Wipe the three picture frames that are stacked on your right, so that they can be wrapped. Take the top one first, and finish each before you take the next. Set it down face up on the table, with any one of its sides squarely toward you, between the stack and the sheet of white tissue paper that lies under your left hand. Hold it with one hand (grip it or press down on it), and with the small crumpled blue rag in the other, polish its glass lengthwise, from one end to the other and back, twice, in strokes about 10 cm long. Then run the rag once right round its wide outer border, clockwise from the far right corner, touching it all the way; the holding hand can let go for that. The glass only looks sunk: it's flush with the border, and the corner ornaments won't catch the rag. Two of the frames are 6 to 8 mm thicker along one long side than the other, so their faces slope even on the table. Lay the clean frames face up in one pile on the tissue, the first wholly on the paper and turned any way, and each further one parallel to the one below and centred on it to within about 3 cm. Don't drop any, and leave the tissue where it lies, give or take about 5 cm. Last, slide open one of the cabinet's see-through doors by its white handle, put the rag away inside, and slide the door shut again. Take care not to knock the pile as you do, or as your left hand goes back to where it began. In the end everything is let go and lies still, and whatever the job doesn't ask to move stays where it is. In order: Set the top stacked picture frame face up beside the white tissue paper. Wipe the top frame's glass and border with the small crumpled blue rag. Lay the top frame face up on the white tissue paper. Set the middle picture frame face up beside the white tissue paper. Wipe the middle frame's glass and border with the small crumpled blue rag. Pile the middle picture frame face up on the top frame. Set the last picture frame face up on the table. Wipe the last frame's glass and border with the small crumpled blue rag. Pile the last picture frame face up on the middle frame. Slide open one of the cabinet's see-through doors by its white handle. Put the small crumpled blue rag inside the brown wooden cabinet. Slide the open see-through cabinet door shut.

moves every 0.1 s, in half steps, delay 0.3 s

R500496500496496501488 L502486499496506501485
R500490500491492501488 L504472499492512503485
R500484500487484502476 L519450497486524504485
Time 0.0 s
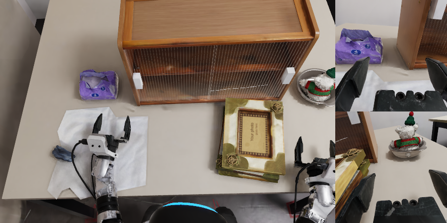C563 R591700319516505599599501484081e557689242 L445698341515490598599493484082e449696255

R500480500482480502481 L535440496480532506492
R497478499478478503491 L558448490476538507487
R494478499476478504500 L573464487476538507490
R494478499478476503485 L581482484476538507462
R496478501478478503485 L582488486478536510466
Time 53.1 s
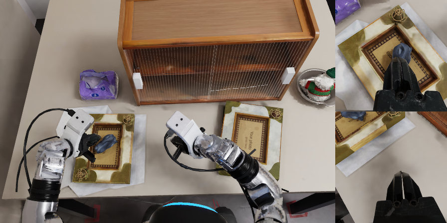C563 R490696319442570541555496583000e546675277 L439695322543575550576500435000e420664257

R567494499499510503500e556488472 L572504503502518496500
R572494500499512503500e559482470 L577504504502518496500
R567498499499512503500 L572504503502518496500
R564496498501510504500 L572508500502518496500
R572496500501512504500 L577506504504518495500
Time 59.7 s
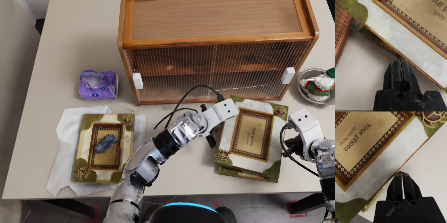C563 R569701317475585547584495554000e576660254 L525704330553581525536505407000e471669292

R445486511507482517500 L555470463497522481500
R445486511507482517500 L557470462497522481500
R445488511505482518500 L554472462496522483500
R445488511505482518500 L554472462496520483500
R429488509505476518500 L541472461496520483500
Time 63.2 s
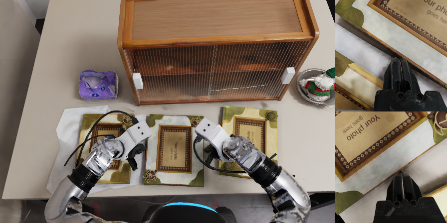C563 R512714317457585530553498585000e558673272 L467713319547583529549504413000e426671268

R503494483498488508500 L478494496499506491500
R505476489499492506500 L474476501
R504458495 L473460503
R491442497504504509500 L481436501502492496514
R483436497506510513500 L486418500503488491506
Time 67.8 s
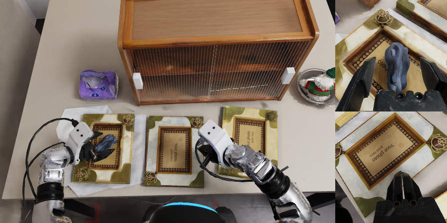C563 R507701314444572541560500580000e559677268 L440705322563560549562499421064e423671257

L504506499500502500460
L504506499500502500464
L506506498498502501465
L506506498498502501465
L506498498
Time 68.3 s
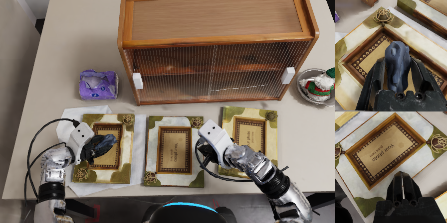C563 R507701314444572541560500580000e559677268 L440706322563559550562500421036e423672258

L503490498
L502476499
L500460500
L501458502
L501466502
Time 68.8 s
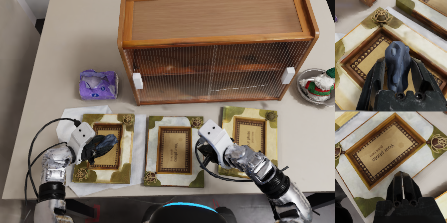C563 R507701314444572541560500580000e559677268 L440706322563561548561499421036e423671258

L502478503
L501486502
L499490503
L497492502
L497492502
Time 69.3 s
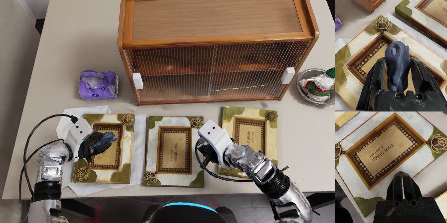C563 R507701314444572541560500580000e559677268 L441701322563561548561499421036e421668257

L498492504
L499494503
L498496501
hold
hold
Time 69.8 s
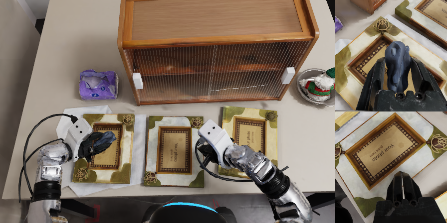C563 R507701314444572541560500580000e559677268 L440700322563560548561499421036e421668257

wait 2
L518500502500502500490
L535500506500506500490
L562500509500510500490
L579504510498512501490
L569508507498510501490
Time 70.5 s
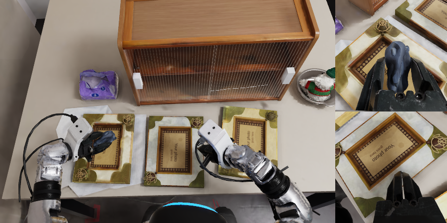C563 R507701314444572541560500580000e559677268 L442699323564560548560500420036e422668258

L569510507497510502490
L575510508497512502490
L567508506497512502490
L565510504498512504490
L572510507498512504490
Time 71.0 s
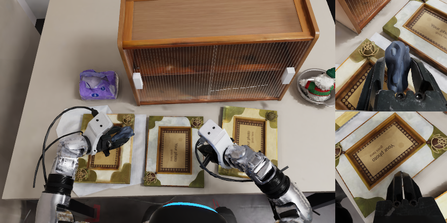C563 R507701314444572541560500580000e559677268 L458698326568559543554500416036e424670262

L567508506499510503490
R499510503 L567510506498510504490
R499518506 L575510508498512504490
R499520506 L568508508499512503490
R502530503 L563518504498510504490
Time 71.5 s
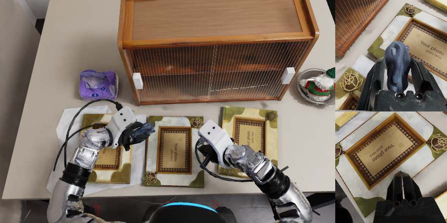C563 R507702314444572541560501580000e559677267 L472699328571560538548499412036e428673269

R501538502 L560520508501510504490
R501540502 L559520509501510504490
R501524502 L535516506501506504490
R498514501 L524522503
R497510499 L519526504501504502490
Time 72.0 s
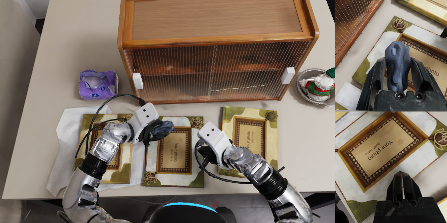C563 R507708315444572541560501580000e559678266 L486700330573560531540499408036e434675276

R499510498 L521526503503506501490
R498510497 L518522502504506502490
R499512496 L520518501504506502490
R501512494 L517518501
R501512494 L514510500
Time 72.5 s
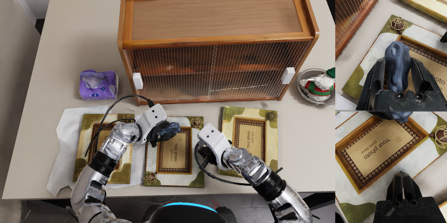C563 R507709315444571542560500580000e559679265 L489706331573561530539499408036e438677278

R501512494 L513510501
R503512493 L512512499
R503512493 L512514499
R503512493 L511510498
R503512493 L509510496
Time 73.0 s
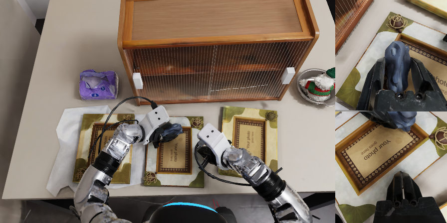C563 R506709316444571542560499580000e559679265 L490708331573561530538499408036e439678278

R503512493 L508510494
R503512493 L508510494
R503512493 L508508494
R503512493 L507508496
R503512493 L504508495
